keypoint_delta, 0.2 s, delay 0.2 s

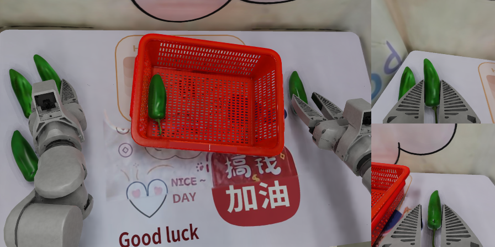R 438 738 279, -13 64 76, 99 1 17, 48. L -165 753 274, -23 65 72, 95 1 31, 36. Camera 799, 17 95 26, 98 -18 0

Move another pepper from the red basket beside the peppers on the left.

R500500500495500499504500501 L498511507499505493508506496
